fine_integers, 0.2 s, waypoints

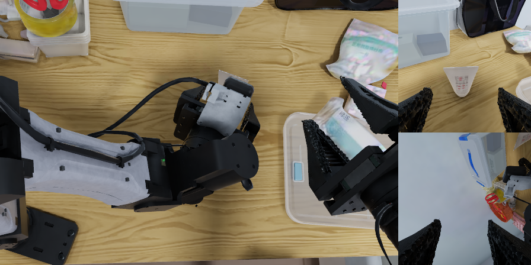R 199 -119 340, 73 61 -30, -54 25 -80, 57. L 286 -26 92, 92 -10 -39, -11 -99 0, 79. Camera -2 -1 707, 34 0 -94, 30 -95 11
19865,-11859,33971,-14091,12476,-2064,5750,28625,-2601,9236,25636,-1326,17031,7883

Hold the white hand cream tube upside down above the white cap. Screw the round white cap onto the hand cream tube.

19856,-11859,33948,-14115,12475,-2059,5826,28317,-1964,9858,25667,-1026,17329,7969
